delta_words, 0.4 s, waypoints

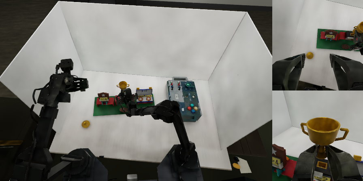R -85 882 623, -32 18 93, 95 2 32, 15. L -295 625 448, -8 89 45, 99 1 15, 50. Camera 1059, 0 82 57, 100 -1 0

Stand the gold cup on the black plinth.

R right 3 down 22 near 4 tipnear 1 tipright 1 close 15 L right 0 tipaway 0 close 1
